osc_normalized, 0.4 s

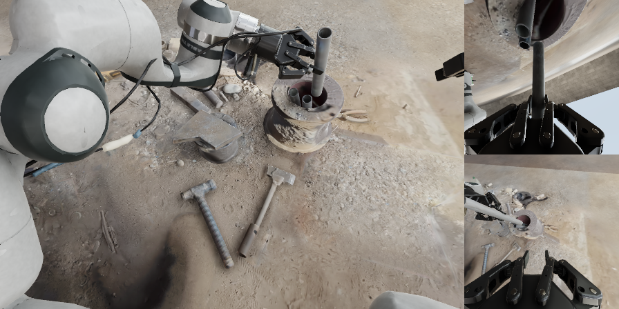R 461 -414 467, 53 18 -83, 27 -96 -4, 42. L 586 -193 393, -19 -94 -29, 87 -30 40, 31. Camera -16 -3 845, 59 3 -81, 3 -100 -2

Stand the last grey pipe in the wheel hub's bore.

[0.000, 0.000, 0.000, 0.000, 0.000, 0.000, 0.05, 0.109, -0.049, -0.278, 0.000, 0.000, 0.000, 1.00]
